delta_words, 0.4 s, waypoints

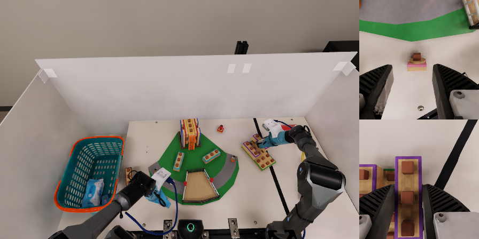R 417 839 521, -24 87 42, 87 0 49, 31. L -108 836 241, 8 99 11, 81 0 -59, 48. Camera 905, -1 78 63, 100 1 0

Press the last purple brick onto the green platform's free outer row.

R right 2 down 5 near 2 tipaway 0 close 31 L right 0 open 1
